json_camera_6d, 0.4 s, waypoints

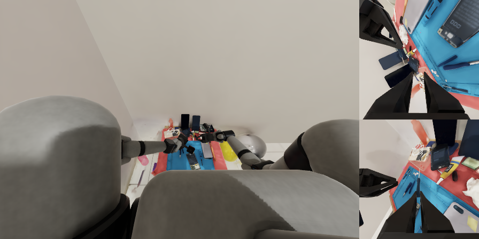R 139 153 798, -80 21 56, 58 6 81, 7. L 41 164 767, 40 13 91, -50 86 10, 24. Base. Camera 771, 0 -71 -71
{"right": {"position": [0.139, 0.153, 0.798], "rotation": [-0.135, -0.976, 0.170, 0.580, 0.061, 0.812], "gripper": 0.007}, "left": {"position": [0.041, 0.164, 0.767], "rotation": [0.767, 0.496, -0.408, -0.504, 0.859, 0.097], "gripper": 0.024}, "base": [0.000, 0.000, 0.000]}

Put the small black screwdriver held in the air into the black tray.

{"right": {"position": [0.250, 0.117, 0.869], "rotation": [-0.153, -0.981, 0.121, 0.875, -0.077, 0.477], "gripper": 0.002}, "left": {"position": [0.031, 0.193, 0.783], "rotation": [0.520, 0.713, -0.471, -0.822, 0.568, -0.047], "gripper": 0.025}, "base": [0.000, 0.000, 0.000]}
